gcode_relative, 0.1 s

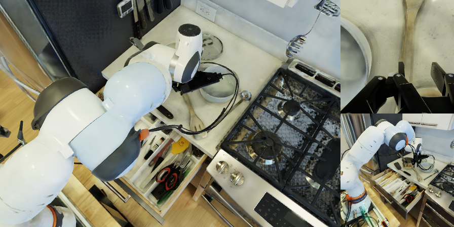R 699 13 92, 3 -1 -100, -89 45 -3, 42. Camera 232 -321 979, 34 31 -89, 68 -74 0

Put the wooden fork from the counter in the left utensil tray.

G91 G1 X0.0 Y0.0 Z0.0 A0.1 B-0.1 C0.2 S41.4
